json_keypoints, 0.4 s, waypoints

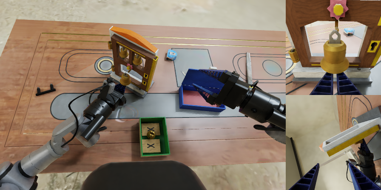R 421 -258 274, 67 71 -22, -43 13 -89, 58. L 506 4 84, 82 -54 -18, -54 -84 4, 8. Camera 141 -7 723, 43 -10 -90, -5 -99 9
{"right": {"points": [340.2, -342.2, 300.5, 438.0, -262.8, 309.0, 404.3, -252.3, 239.2]}, "left": {"points": [407.4, 69.0, 105.1, 498.3, -7.7, 84.1, 513.7, 16.1, 82.9]}}

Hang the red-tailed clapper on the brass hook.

{"right": {"points": [346.0, -346.8, 306.5, 444.8, -268.5, 307.2, 412.7, -265.8, 236.6]}, "left": {"points": [411.0, 65.4, 106.2, 504.1, -8.1, 85.7, 515.0, 8.6, 84.8]}}
